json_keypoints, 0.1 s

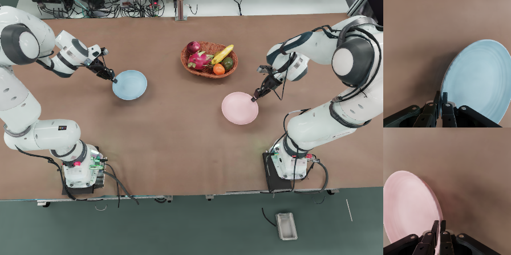R 277 -385 80, -25 48 -84, 38 -75 -54, 4. L 438 399 59, -13 -47 -87, -24 -84 49, 3. Camera -301 -8 1137, 37 -2 -93, -4 -100 1
{"right": {"points": [306.8, -442.5, 181.3, 272.4, -376.1, 86.7, 281.6, -394.0, 73.8]}, "left": {"points": [453.3, 455.6, 163.5, 434.8, 389.3, 64.5, 440.5, 408.6, 53.2]}}

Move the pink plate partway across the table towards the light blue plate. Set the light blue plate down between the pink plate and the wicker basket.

{"right": {"points": [289.7, -383.6, 182.5, 251.3, -322.0, 86.4, 260.1, -336.5, 75.7]}, "left": {"points": [443.5, 416.7, 162.9, 424.4, 351.8, 63.3, 429.7, 368.7, 53.3]}}
